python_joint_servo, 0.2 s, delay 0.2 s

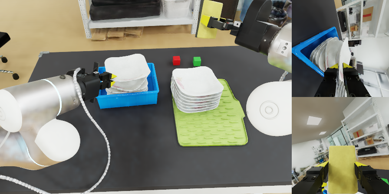R joints 25 -37 -5 121 -12 128 -7, 708 -159 346, 77 63 -8, 56 -73 -40, 56. L joints 14 -51 -2 109 23 120 -47, 720 147 135, 75 -51 -42, 35 -23 91, 8. Camera 91 32 686, 70 0 -71, -3 -100 -3
right.servo_j([0.431, -0.644, -0.090, 2.110, -0.208, 2.233, -0.117])
right.gripper.move(0.056)
left.servo_j([0.244, -0.892, -0.037, 1.904, 0.403, 2.087, -0.826])
left.gripper.move(0.008)

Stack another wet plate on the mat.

right.gripper.move(0.015)
left.servo_j([0.154, -0.855, -0.052, 1.914, 0.388, 2.034, -0.793])
left.gripper.move(0.000)
